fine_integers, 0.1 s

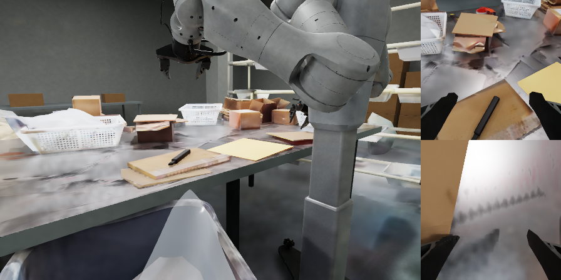R 438 -488 41, 41 0 -91, 91 0 41, 82. L 255 398 302, 75 -33 -57, -39 -92 3, 82. Camera -381 778 266, 78 -59 -21, -61 -80 -2
43773,-48788,4069,19878,19857,4350,8177,25468,39810,30170,25670,-5045,13279,8220

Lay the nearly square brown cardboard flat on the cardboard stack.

42055,-48749,3746,19921,19910,4276,8220,25468,39810,30170,25670,-5045,13279,8220
